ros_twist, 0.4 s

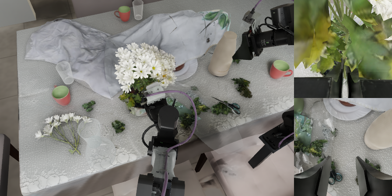R 306 -230 238, 71 39 -59, 39 -91 -14, 44. L 323 161 207, 99 -14 6, -14 -97 21, 4. Camera -120 410 867, 52 -28 -81, -48 -88 0

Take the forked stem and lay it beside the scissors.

right_twist: {linear: {x: 0.004, y: 0.076, z: -0.029}, angular: {x: 0.15, y: -0.21, z: 0.28}}
right_gripper: {position: 0.044}
left_twist: {linear: {x: -0.090, y: -0.054, z: 0.023}, angular: {x: -0.06, y: -0.06, z: -0.38}}
left_gripper: {position: 0.002}
